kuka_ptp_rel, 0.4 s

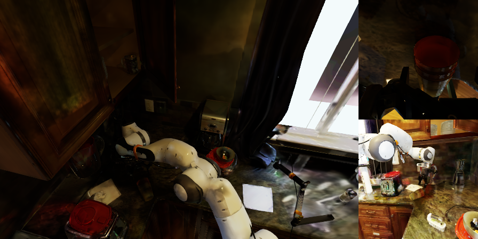R joints 8 47 16 -62 -5 91 -159, 640 223 98, -33 1 -94, 0 -100 -1, 88. Camera -63 316 1062, 70 -35 -62, -45 -89 0

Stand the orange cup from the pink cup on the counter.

PTP_REL {A1 0.01, A2 1.95, A3 -0.08, A4 -0.53, A5 -0.42, A6 2.43, A7 -0.07}
GRIP(87.1)
